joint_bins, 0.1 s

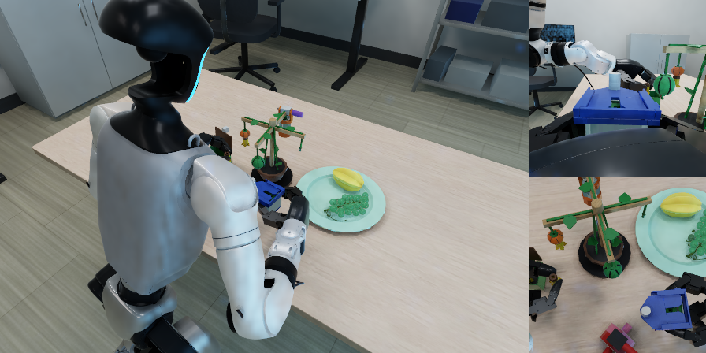R joints 3 -37 14 -22 19 3 0, 191 -58 118, -3 100 3, 100 3 2, 47, tips -36 55 134, -38 110 127, -59 42 53. L joints -2 16 -2 -26 -2 36 20, 259 147 88, 54 -80 -27, 83 56 -3, 13, tips 23 74 117, 24 95 119, 54 44 49. Camera -220 -413 694, 55 48 -68, 66 -75 0

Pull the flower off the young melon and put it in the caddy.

128 128 128 128 128 128 128 0 128 128 128 128 128 128 128 128 128 125 133 135 132 125 131 125 0 128 128 128 128 128 128 128 128 128
